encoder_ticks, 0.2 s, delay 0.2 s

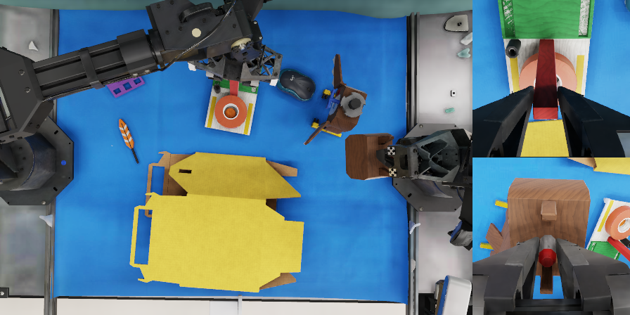R joints -7 -46 45 2 68 -105, 23 -261 225, 4 39 -92, -14 91 38, 11. L joints 20 29 -24 0 84 -60, 171 0 150, 0 1 -100, -16 -99 -1, 18. Camera 3 -3 722, 2 0 -100, 2 -100 0
1967,1527,2561,2065,2817,853,11,2272,2382,1779,2045,3005,1362,18

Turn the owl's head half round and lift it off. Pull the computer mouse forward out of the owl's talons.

2019,1641,2613,2056,2776,855,0,2268,2390,1776,2051,3002,1362,0
